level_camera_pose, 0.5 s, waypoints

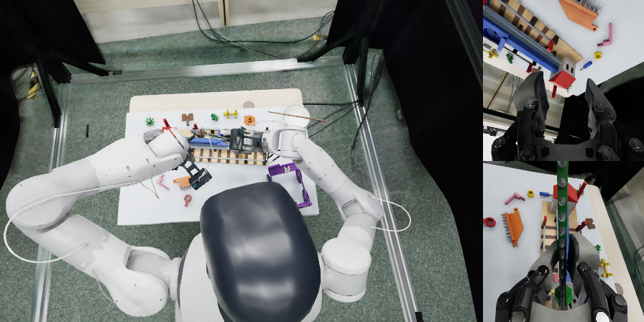R -52 1007 440, -90 37 22, 11 -29 95, 9. L -200 1001 352, -2 98 18, -76 10 -64, 47. Camera 1235, 0 94 34, 100 0 0
R487752360410537522511471595009 L450750338498598518424510436047

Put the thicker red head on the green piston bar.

R487752360410538521511471595000 L448778325499600505401500485048
